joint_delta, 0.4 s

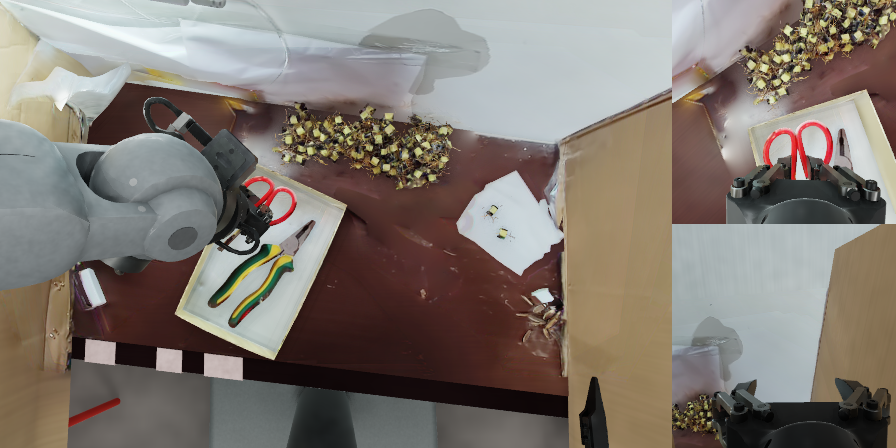R joints 24 -73 -141 135 14 39 14, 200 -304 280, 98 -8 -18, -8 -100 -1, 89. L joints -37 -64 109 -104 -119 26 -26, 406 79 82, 17 -15 -97, -69 -72 -1, 19. Camera 300 -12 717, 12 -2 -99, -1 -100 2

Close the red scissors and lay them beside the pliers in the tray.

L536484506532522483510481
